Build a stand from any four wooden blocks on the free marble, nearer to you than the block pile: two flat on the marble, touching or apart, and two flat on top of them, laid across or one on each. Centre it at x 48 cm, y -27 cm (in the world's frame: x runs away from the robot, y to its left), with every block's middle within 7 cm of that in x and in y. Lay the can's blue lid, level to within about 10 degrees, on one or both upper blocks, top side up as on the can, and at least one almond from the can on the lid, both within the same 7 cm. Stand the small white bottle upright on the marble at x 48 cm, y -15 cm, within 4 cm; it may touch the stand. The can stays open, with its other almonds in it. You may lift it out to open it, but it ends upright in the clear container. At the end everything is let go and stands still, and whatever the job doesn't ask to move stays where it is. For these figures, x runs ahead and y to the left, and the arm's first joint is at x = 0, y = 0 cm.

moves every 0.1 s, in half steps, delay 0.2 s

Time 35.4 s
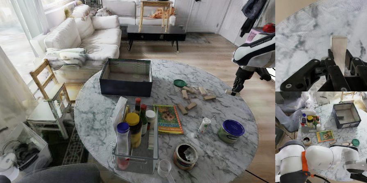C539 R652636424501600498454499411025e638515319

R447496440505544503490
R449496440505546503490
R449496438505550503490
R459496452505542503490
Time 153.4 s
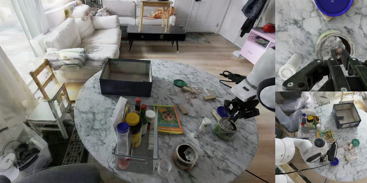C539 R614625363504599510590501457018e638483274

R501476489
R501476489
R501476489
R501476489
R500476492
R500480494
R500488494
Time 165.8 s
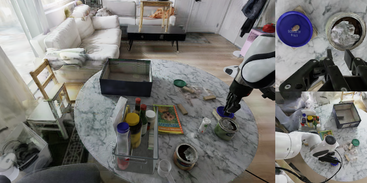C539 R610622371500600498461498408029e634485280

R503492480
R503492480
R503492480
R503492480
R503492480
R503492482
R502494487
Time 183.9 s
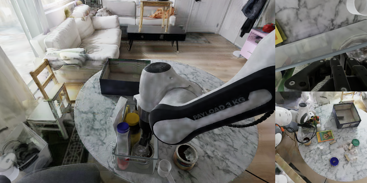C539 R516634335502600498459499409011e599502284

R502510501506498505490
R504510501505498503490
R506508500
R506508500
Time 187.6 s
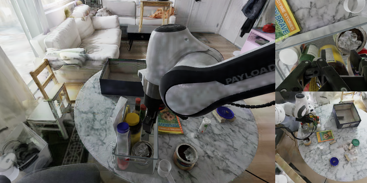C539 R519609339500600502458502409053e610492278

R578504510494496500500
R574502512497496503500
R582502518497496505500
R566496512497496505500
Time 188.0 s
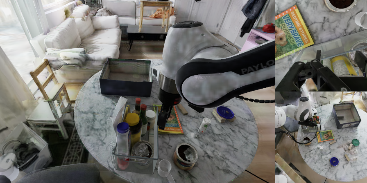C539 R532610344503600501458502409064e615490277

R570496513495496506500
R571496515495496506500
R580498518496496507500
R564496513498496507500
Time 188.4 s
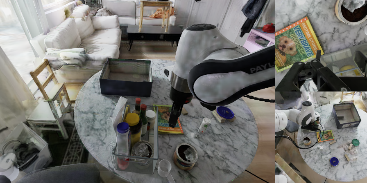C539 R543611348503600501458502409064e619488277

R567496514498496507500
R569496515498496507500
R578498519498496507500
R562496513498496507500
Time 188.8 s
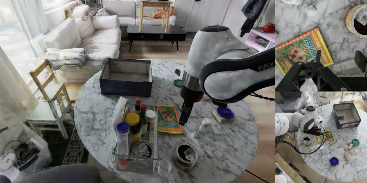C539 R554613352503600501458502409064e622487276

R565496514498496507500
R567496516498496507500
R575498522498496507500
R561496516498496507500
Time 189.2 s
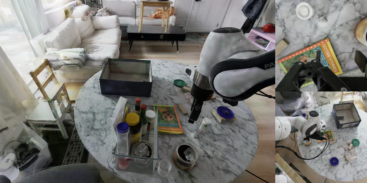C539 R564615356503600501458502409064e625486277

R556496515498496507500
R547494511498496507500
R543494510498496507500
R538494510500496506500
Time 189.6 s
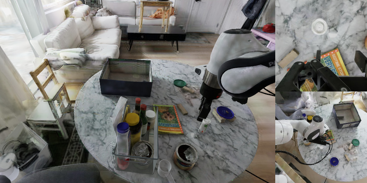C539 R575616360503600500459502409064e628485277

R533492507500496506500
R526492503500496506500
R515490500500496506500
R513488500500496506500
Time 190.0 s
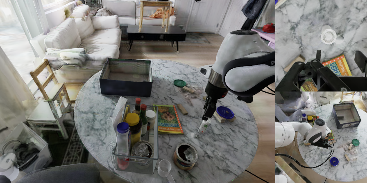C539 R580617362503600500459502409064e629485277

R513488500498496507500
R515488502498498507500
R518490503500498506500
R517490501500498506500
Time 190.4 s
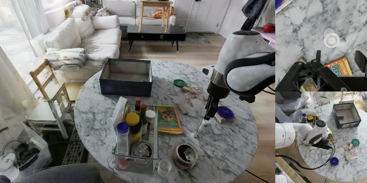C539 R583618363503600500459501409064e629485278

R510490499500496506500
R505488496500496506500
R501486496500496506500
R499486496500496506500
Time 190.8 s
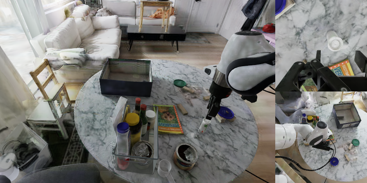C539 R586618364503600500459501409064e630485278

R499486496500496506500
R499486496500496506500
R499486496500498506500
R499486496500498506500
R499488496
R501490496
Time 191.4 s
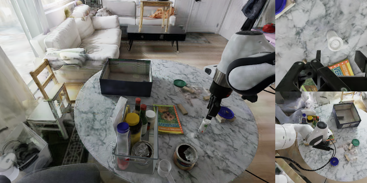C539 R586618364502600500459501409064e630485278

R499492496
R499494496
R499494496
R499496496
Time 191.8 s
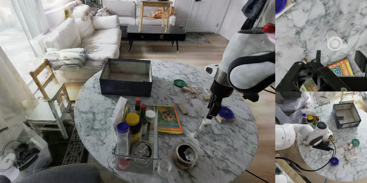C539 R586617364501600500459501409064e631485277

R499496498
R498496499
R498494499
R498494499
R498494499
R498496499
R498496499
R499496498
R499496498
R501510498
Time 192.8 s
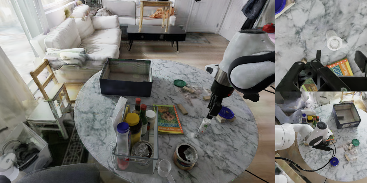C539 R586617364501600500459501409064e631485277

R503524497
R504548499
R504570501
R501578504
R499578504
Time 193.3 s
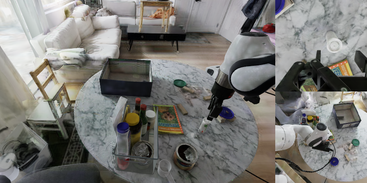C539 R586620363500600501459501409064e630485278

R496566507
R493552506
R492540507
R492532507
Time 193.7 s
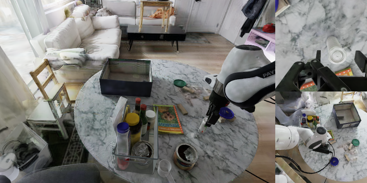C539 R588629363500600501459501409064e627487282

R492524507
R492520507
R492516507
R492514507
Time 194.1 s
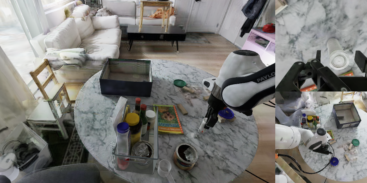C539 R588633363500600501459501409064e625489284

R492512507498498501460
R492510507498498501460
R492508509498498501460
R492506509498500501460
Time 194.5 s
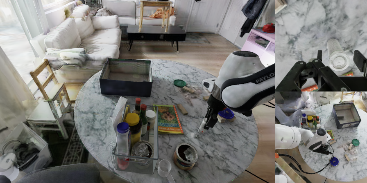C539 R587634363500600500460501409055e625489285

R490506509498500501460
R492506509498500501466
R492506509500500500466
R492506509500498500466
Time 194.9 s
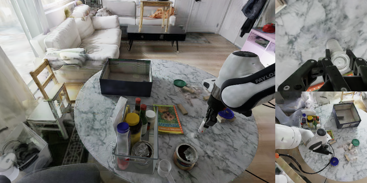C539 R588634363500600500460500409034e625489285

R492506509
R492506509
R492506509
R492506509
R494496508
R495488506
R497464503
R500442500
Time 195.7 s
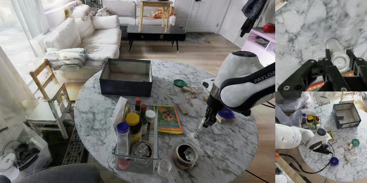C539 R587634363500600501460501408034e625489285

R503436497
R506434492
R511448488
R513464488
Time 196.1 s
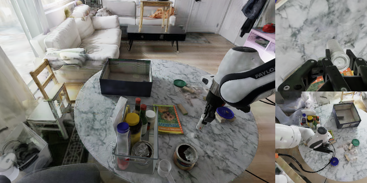C539 R585630365499600502460501408034e626489284

R515478487496502495490
R517484487496502495490
R517486487496502495490
R515486487496502495490
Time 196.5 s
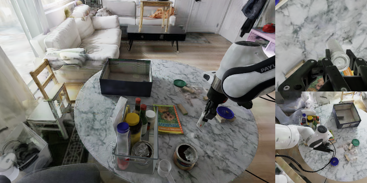C539 R584626365498600502460501408034e627487282

R515486487496502495490
R515486487496500495490
R515484487496500495490
R515484487496500495490
R513484488496500495490
R514484490
R514484490
R514484490
R525486493
R536488496
R557490504
R576494509
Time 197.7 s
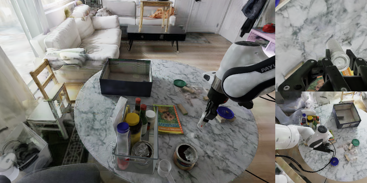C539 R585626365499600501461500408034e627487282

R580500510
R576506505
R551504497
R536510494
